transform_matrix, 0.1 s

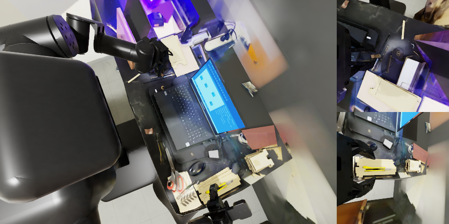R 365 -364 114, 45 6 -89, 12 -99 0, 70. L 317 355 63, 0 1 -100, 92 39 0, 15. Camera 200 -84 944, 8 22 -97, 94 -35 0
right matrix: 0.884 0.123 0.450 0.365 0.108 -0.992 0.057 -0.364 0.454 -0.002 -0.891 0.114; gripper: 0.070
left matrix: -0.392 0.920 0.002 0.317 0.920 0.392 0.008 0.355 0.007 0.005 -1.000 0.063; gripper: 0.015

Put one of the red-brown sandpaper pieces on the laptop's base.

right matrix: 0.884 0.123 0.450 0.365 0.109 -0.992 0.057 -0.364 0.454 -0.001 -0.891 0.114
left matrix: -0.330 0.944 0.000 0.311 0.944 0.330 0.000 0.316 0.000 0.000 -1.000 0.064; gripper: 0.000
